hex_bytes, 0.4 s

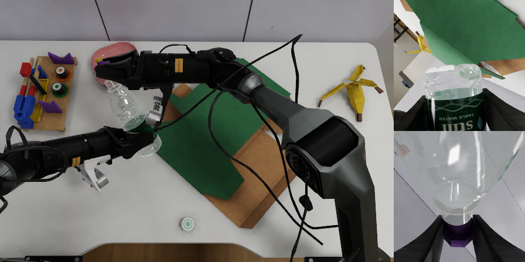R -170 579 376, -100 3 2, -4 -60 -80, 29. L -112 697 283, 80 45 40, -60 67 44, 56. Camera 856, 1 92 39, 100 -1 0

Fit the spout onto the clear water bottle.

7DF7F881C7B680A7E1FFF7FC7F07FC8007F3808DBB
